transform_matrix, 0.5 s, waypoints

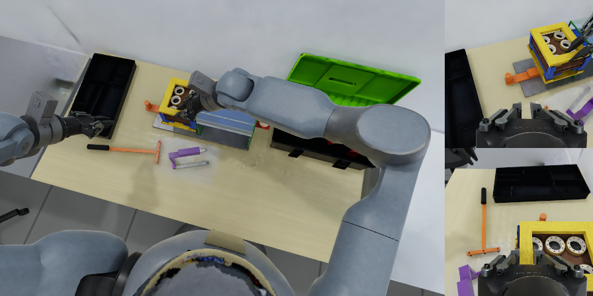R 454 254 164, -2 65 -76, 100 0 -2, 22. L 346 423 232, 54 -20 -82, -34 -94 1, 15. Camera 124 8 948, 30 8 -95, 25 -97 0
right matrix: 0.009 1.000 -0.018 0.454 0.761 0.004 0.649 0.254 0.649 -0.019 -0.761 0.164; gripper: 0.022
left matrix: 0.770 -0.339 0.541 0.346 -0.274 -0.941 -0.200 0.423 0.576 0.006 -0.817 0.232; gripper: 0.015

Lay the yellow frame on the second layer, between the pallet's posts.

right matrix: 0.000 1.000 -0.008 0.452 0.759 0.006 0.652 0.252 0.652 -0.006 -0.758 0.158; gripper: 0.000
left matrix: 0.770 -0.339 0.540 0.346 -0.274 -0.941 -0.199 0.423 0.576 0.006 -0.817 0.232
